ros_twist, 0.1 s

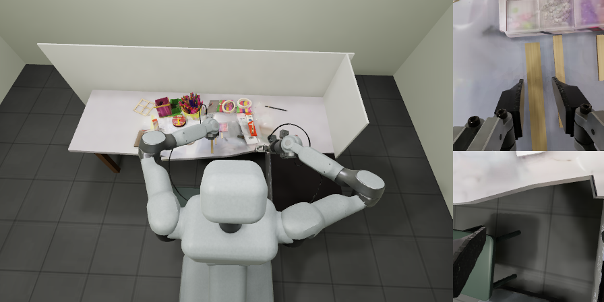R 507 -181 111, 31 32 -90, 9 -95 -30, 100. L 648 126 20, 34 4 -94, 9 -100 0, 25. Camera -164 10 1328, 48 1 -88, 4 -100 1

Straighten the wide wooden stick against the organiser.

right_twist: {linear: {x: 0.000, y: 0.000, z: 0.000}, angular: {x: 0.00, y: 0.00, z: 0.00}}
right_gripper: {position: 0.100}
left_twist: {linear: {x: 0.006, y: -0.014, z: -0.031}, angular: {x: 0.00, y: 0.00, z: 0.00}}
left_gripper: {position: 0.025}
